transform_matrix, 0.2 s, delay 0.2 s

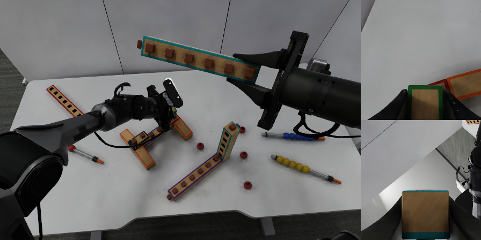R 263 -99 433, 63 75 -20, -56 27 -78, 31. L 425 26 108, 49 -41 -77, -87 -34 -37, 31. Camera -3 8 704, 54 -2 -84, -5 -100 -1
right matrix: 0.533 -0.561 0.634 0.263 -0.608 0.267 0.748 -0.099 -0.589 -0.784 -0.198 0.433; gripper: 0.031
left matrix: 0.111 -0.866 0.488 0.425 -0.846 -0.340 -0.411 0.026 0.521 -0.367 -0.770 0.108; gripper: 0.031

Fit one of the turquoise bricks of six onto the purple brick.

right matrix: 0.517 -0.603 0.607 0.260 -0.583 0.271 0.766 -0.096 -0.626 -0.750 -0.212 0.426; gripper: 0.000
left matrix: 0.463 -0.801 0.379 0.426 -0.626 -0.598 -0.500 0.011 0.628 -0.006 -0.779 0.097; gripper: 0.000
